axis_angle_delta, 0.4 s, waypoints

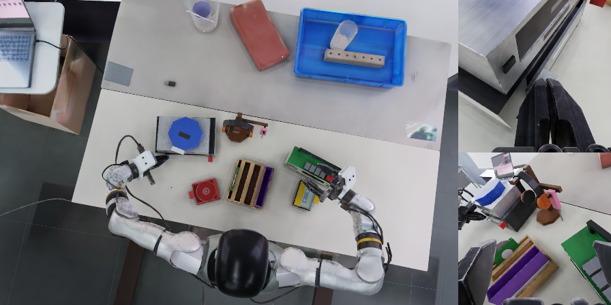R 268 -181 183, 51 81 -30, 65 -59 -49, 77. L 267 268 62, 51 -70 -50, -81 -59 0, 0. Camera 106 41 1333, 16 2 -99, 14 -99 0

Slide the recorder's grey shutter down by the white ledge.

right position: 0.0 0.0 0.0; rotation: -0.35 -0.28 -0.90 0.1; gripper: 7.9
left position: 0.1 0.2 -1.2; rotation: 0.36 -0.79 0.50 0.4
